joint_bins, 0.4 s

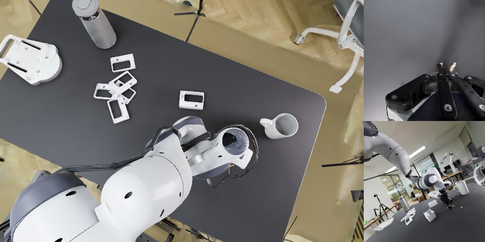R joints -16 35 -8 -118 13 153 13, 530 -248 13, 1 0 -100, 74 67 1, 4. Camera 400 -163 964, 18 9 -98, 47 -88 0

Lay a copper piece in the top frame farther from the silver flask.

136 103 121 119 122 111 135 1
